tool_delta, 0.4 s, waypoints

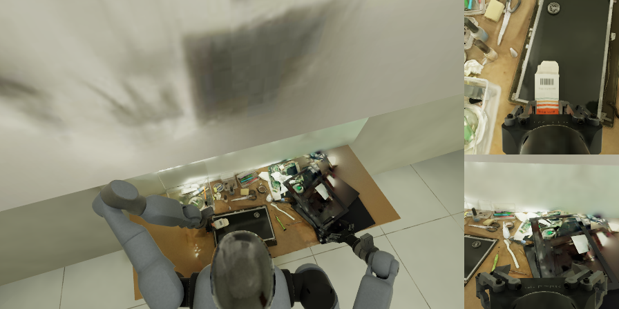R 456 1192 413, -34 57 75, 91 0 41, 102. L -120 1317 449, 29 94 18, 40 5 -92, 38. Camera 1389, -2 82 57, 100 2 0

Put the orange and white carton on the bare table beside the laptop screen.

L390546458500501500489
